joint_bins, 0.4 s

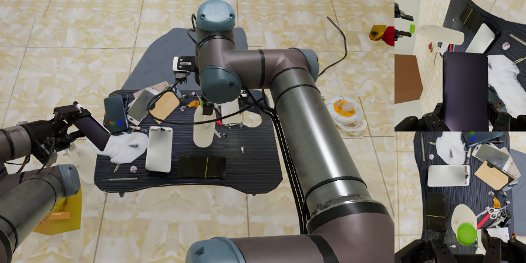R joints 95 -84 99 -105 -89 96, 507 -51 231, 0 0 -100, 100 0 0, 58. L joints 104 -87 141 -183 -133 -48, 448 295 189, 61 -55 -57, -43 38 -82, 71. Camera 31 -25 967, 46 0 -89, 4 -100 2

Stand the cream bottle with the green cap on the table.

96 100 133 165 157 128 168 128 128 128 128 128 128 91
